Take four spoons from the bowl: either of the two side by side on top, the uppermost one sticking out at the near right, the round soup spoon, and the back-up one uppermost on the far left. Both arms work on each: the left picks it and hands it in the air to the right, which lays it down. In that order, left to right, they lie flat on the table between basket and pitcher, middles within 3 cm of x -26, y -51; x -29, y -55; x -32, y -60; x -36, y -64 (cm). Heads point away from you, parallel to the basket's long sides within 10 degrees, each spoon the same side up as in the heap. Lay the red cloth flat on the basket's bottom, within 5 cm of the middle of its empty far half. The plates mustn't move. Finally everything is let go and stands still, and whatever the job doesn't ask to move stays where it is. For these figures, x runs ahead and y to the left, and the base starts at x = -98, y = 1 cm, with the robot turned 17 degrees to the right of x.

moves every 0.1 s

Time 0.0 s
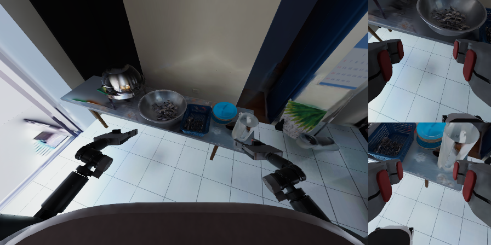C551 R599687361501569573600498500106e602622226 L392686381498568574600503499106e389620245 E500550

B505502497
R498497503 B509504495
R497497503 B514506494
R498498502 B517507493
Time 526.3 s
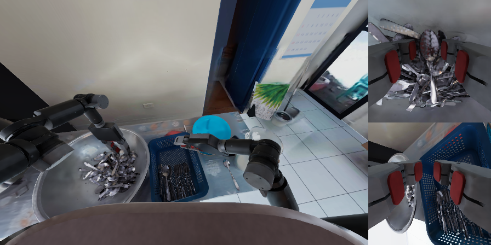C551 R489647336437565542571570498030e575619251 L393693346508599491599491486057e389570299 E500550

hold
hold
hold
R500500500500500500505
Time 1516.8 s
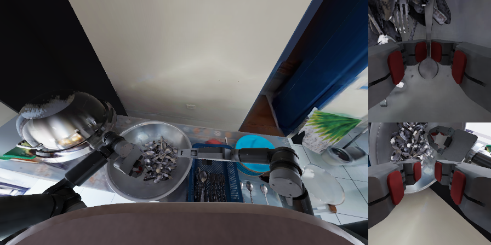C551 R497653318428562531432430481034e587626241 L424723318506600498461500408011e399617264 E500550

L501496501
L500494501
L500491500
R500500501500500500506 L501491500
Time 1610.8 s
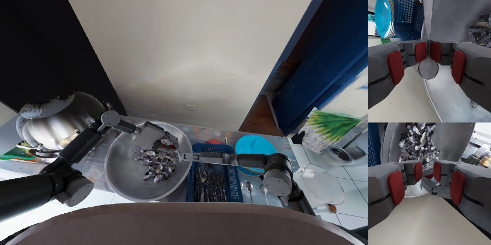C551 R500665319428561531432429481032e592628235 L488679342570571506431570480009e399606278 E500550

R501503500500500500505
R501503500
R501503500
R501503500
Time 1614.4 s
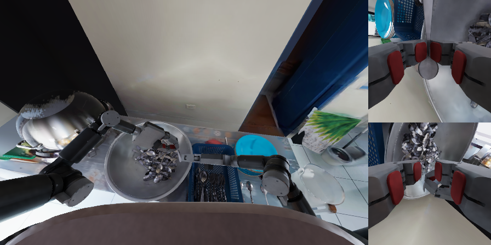C551 R501668319428562531432429481034e593628234 L488679342570571506431570480009e399606278 E500550

hold
hold
hold
R500501500500500500505
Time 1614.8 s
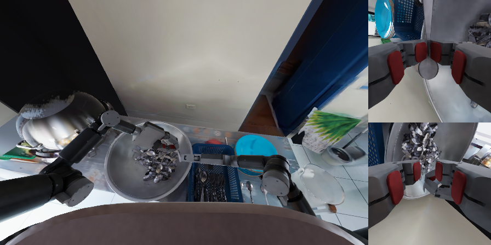C551 R501668319428562531432429481034e593628234 L488679342570571506431570480009e399606278 E500550

hold
hold
R500500500500500500506
hold
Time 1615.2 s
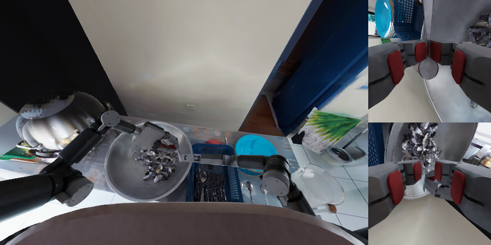C551 R501668319428561531432429481030e593628234 L488679342570571506431570480009e399606278 E500550

hold
R500500500500500500508
hold
hold
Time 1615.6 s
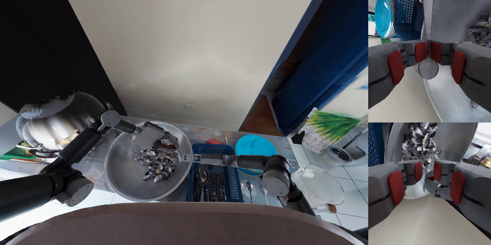C551 R501668319428561531432429481032e593628234 L488679342570571506431570480009e399606278 E500550

R501500500500500500505
hold
hold
R500500500500500500507
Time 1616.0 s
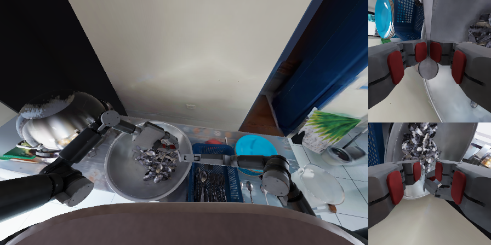C551 R501668319427561531432429481035e593628234 L488679342570571506431570480009e399606278 E500550

hold
hold
hold
hold
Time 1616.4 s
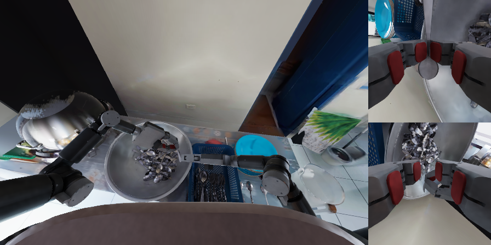C551 R501668319428562531432429481035e593628234 L488679342570571506431570480009e399606278 E500550

hold
hold
R500501500500500500507
hold
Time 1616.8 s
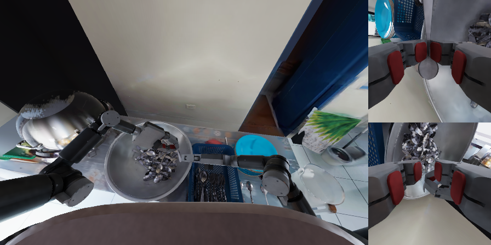C551 R501668319428562531432429481032e593628234 L488679342570571506431570480009e399606278 E500550

hold
R500500500500500500506
hold
hold
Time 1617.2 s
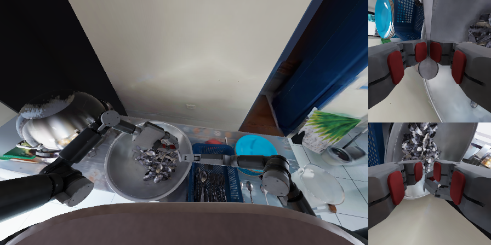C551 R501668319427561531432429481032e593628234 L488679342570571506431570480009e399606278 E500550

R500500500500500500507
hold
hold
R500500500500500500506
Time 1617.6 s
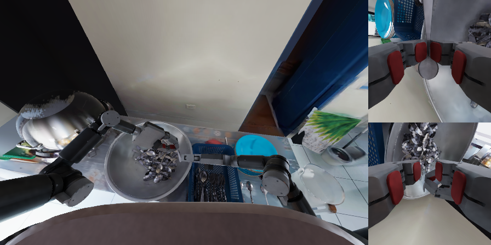C551 R501668319427561531432429481036e593628234 L488679342570571506431570480009e399606278 E500550

hold
hold
R500500500500500500505
hold
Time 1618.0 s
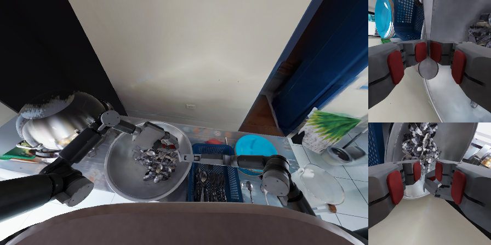C551 R501668319427561531432429481035e593628234 L488679342570571506431570480009e399606278 E500550

hold
hold
R497506501
R494510503
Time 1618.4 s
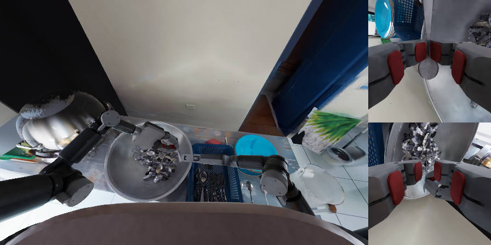C551 R500670319428562531432429481032e593628234 L488679342570571506431570480009e399606278 E500550

R495508502
R495507502500500500493
R495508502500500500490
R495508502
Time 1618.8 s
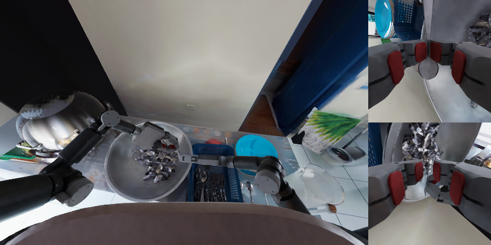C551 R498673320428562531432429481026e592628234 L488679342570571506431570480009e399606278 E500550

R496505502
R496504502
R495504502
R495504502
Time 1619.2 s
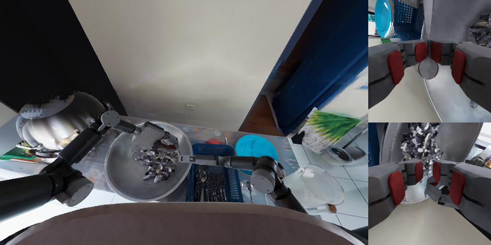C551 R496675321427562531432429481025e591627234 L488679342570571506431570480009e399606278 E500550

R496503502
R496503502
R496503501
R497502501
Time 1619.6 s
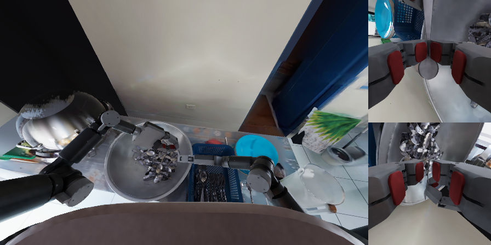C551 R495676321427562531432429481025e590627235 L488679342570571506431570480009e399606278 E500550

R498502501
R498502501
R498502501
R498502501
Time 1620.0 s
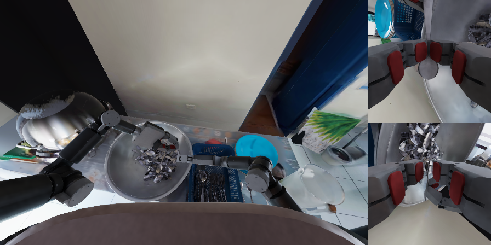C551 R494677322427562531432429481026e590627235 L488679342570571506431570480009e399606278 E500550

R498501501
R498501501
R498501501
R498502501
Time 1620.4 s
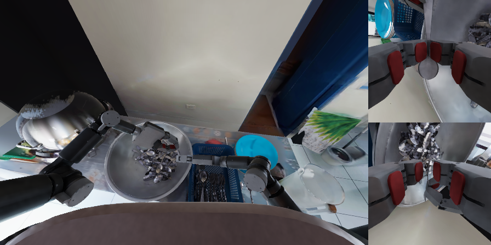C551 R493678322427562531432429481026e589627235 L488679342570571506431570480009e399606278 E500550

R498502501
R498501501
R498501501
R498501501
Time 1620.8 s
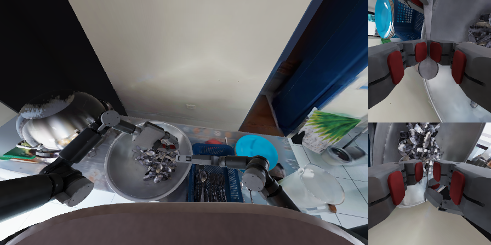C551 R492678322427562531432429481026e589627236 L488679342570571506431570480009e399606278 E500550

R498501501
R498502501
hold
hold
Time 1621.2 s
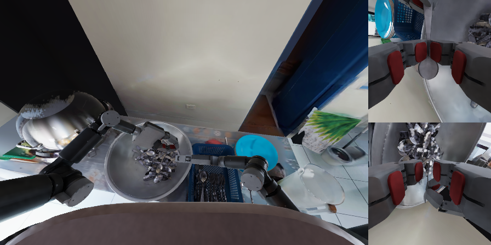C551 R491679323427562531432429481026e589627236 L488679342570571506431570480009e399606278 E500550

hold
hold
hold
hold
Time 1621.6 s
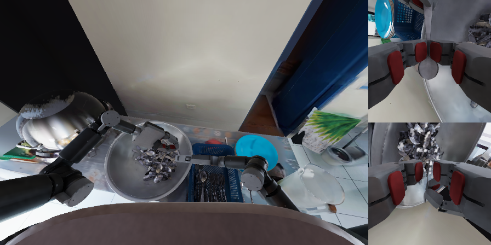C551 R491679323427562531432429481026e589627236 L488679342570571506431570480009e399606278 E500550

hold
hold
hold
hold
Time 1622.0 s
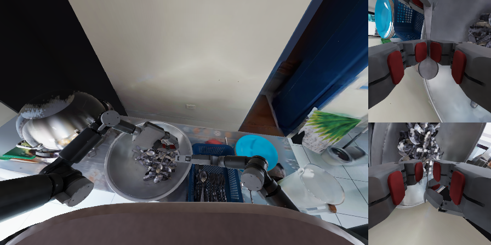C551 R491679323427562531432429481027e589627236 L488679342570571506431570480009e399606278 E500550

hold
hold
hold
hold
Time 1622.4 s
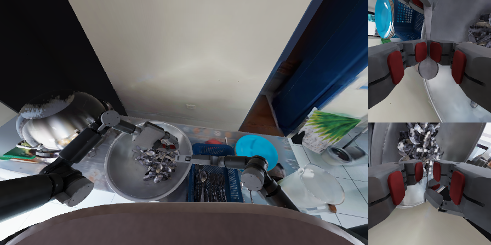C551 R491679323427562531432429481026e589627236 L488679342570571506431570480009e399606278 E500550

hold
hold
hold
hold
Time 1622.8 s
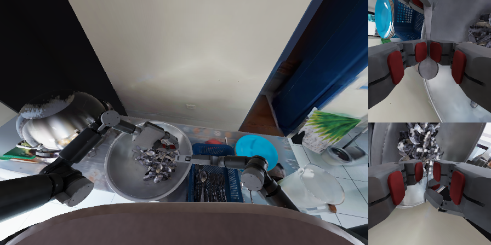C551 R491679323427562531432429481026e589627236 L488679342570571506431570480009e399606278 E500550

hold
hold
hold
hold
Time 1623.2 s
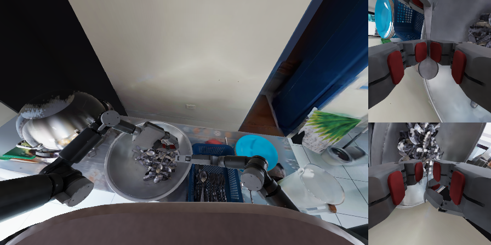C551 R491679323427562531432429481025e589627236 L488679342570571506431570480009e399606278 E500550

hold
hold
hold
hold
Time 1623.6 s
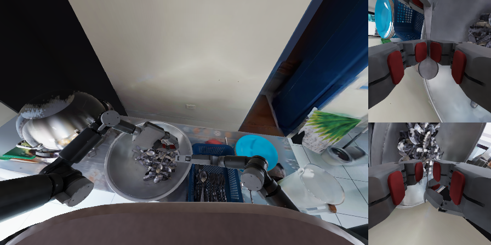C551 R491679323427562531432429481024e589627236 L488679342570571506431570480009e399606278 E500550

hold
hold
hold
hold
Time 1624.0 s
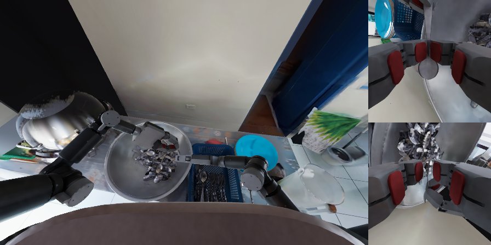C551 R491679323427562531432429481026e589627236 L488679342570571506431570480009e399606278 E500550

hold
hold
hold
hold
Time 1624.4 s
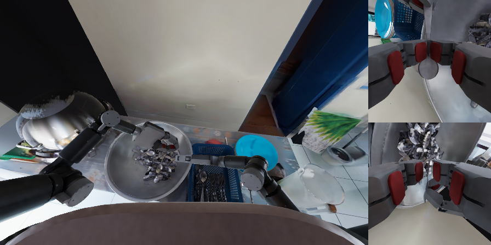C551 R491679323427562531432429481023e589627236 L488679342570571506431570480009e399606278 E500550

hold
hold
hold
hold
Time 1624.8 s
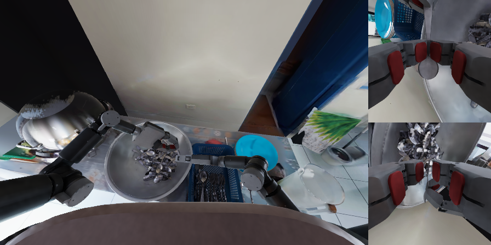C551 R491679323427562531432429481024e589627236 L488679342570571506431570480009e399606278 E500550

hold
hold
R500500500500500500496
R499500500500500500493
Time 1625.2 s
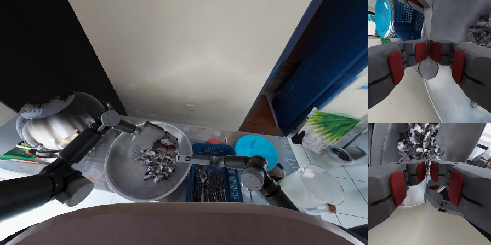C551 R491679323427562531432429481019e589627236 L488679342570571506431570480009e399606278 E500550

R499501500500500500496
hold
R499501501
hold
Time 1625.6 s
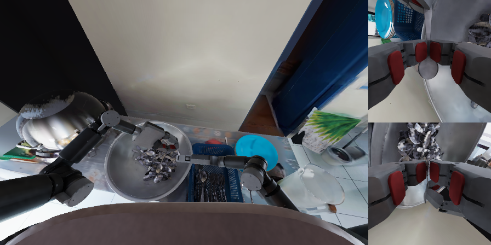C551 R491679323428562531432429481014e588627236 L488679342570571506432570480009e399606278 E500550

R499501500500500500495
hold
R499501500500500500505
R499501501500500500505
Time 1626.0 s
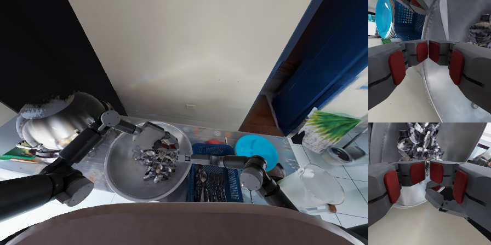C551 R491679323428562531432429481006e588627236 L488679342571571506432570480009e399606278 E500550

hold
hold
R500500500500500500507
hold
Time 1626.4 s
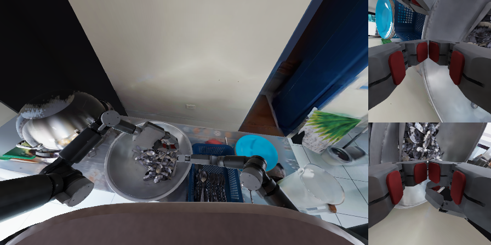C551 R491679323428562531432429481005e588627236 L488679342571571506432570480009e399606278 E500550

R499501500500500500505
R500500500500500500505
R500500500500500500506e504501502
R500501500500500500506
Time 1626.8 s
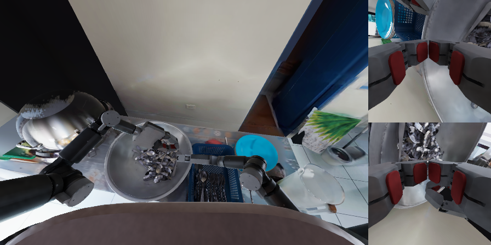C551 R491679323428561531432429481004e589627236 L488679342571571506432570480009e399606278 E500550

R500501500500500500505
R500500500500500500505
R500500500500500500505
R500500500500500500505
R500500500500500500505
R500500500500500500505
R500500500500500500506
R505496499500500500531 L500500500500501500524
